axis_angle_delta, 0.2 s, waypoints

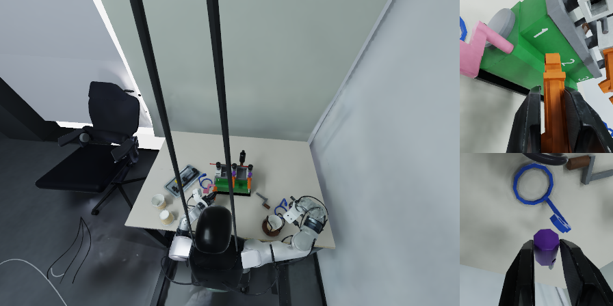R 259 -355 163, 34 5 -94, 62 74 26, 20. L 308 61 138, 84 -45 -29, -5 -59 80, 17. Camera -124 -46 1026, 63 4 -77, 9 -100 2

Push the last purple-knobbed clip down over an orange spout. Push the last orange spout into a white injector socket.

right position: 0.5 4.3 3.1; rotation: 0.89 0.10 -0.45 11.4; gripper: 0.0
left position: 0.7 -0.8 1.9; rotation: -0.95 -0.18 -0.26 19.0; gripper: 0.0
